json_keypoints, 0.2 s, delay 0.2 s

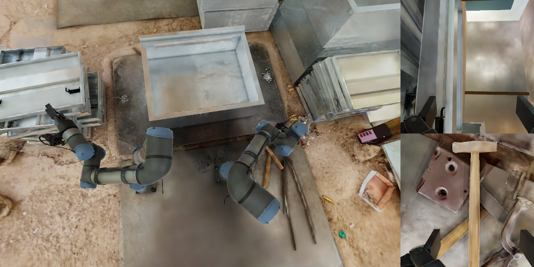R 147 -624 167, 0 0 -100, 43 -90 0, 88. L 369 619 478, 81 58 -7, 7 4 100, 88. Camera -110 -13 1374, 30 -9 -95, -11 -99 5
{"right": {"points": [147.2, -624.4, 287.1, 123.9, -575.9, 167.1, 170.4, -672.9, 167.0]}, "left": {"points": [272.0, 549.4, 486.9, 372.6, 621.3, 531.6, 365.5, 617.4, 424.3]}}

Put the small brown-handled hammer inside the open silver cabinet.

{"right": {"points": [147.2, -624.3, 287.1, 124.1, -575.8, 167.1, 170.6, -672.8, 167.2]}, "left": {"points": [266.2, 558.8, 475.3, 356.0, 643.3, 521.2, 358.2, 630.4, 414.4]}}
